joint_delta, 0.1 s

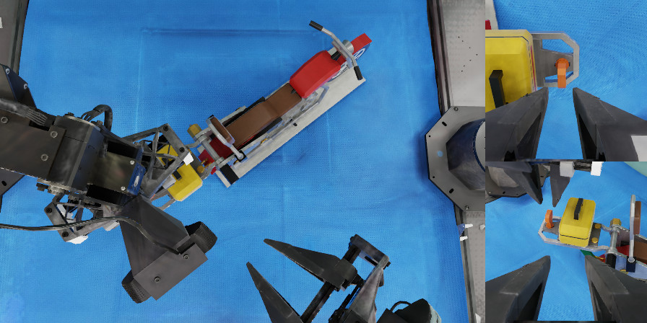R joints 46 11 5 -73 79 104, -170 -33 290, 58 75 -32, 79 -61 1, 26. L joints -15 0 5 -1 84 37, -92 119 219, -1 1 -100, -62 78 1, 17. Camera -141 5 675, 19 -3 -98, 1 -100 4

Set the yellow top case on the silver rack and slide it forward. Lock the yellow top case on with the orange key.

R500500500500500500501 L501488445500558499501
